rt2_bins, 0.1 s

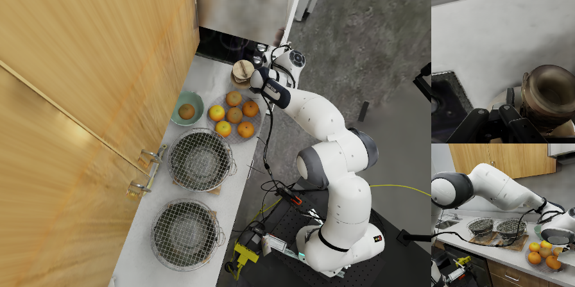R 632 -383 239, 35 9 -93, -21 98 1, 53. Camera 353 220 1510, 18 -20 -96, -76 -65 0

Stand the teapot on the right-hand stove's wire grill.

0 128 128 128 128 128 128 104
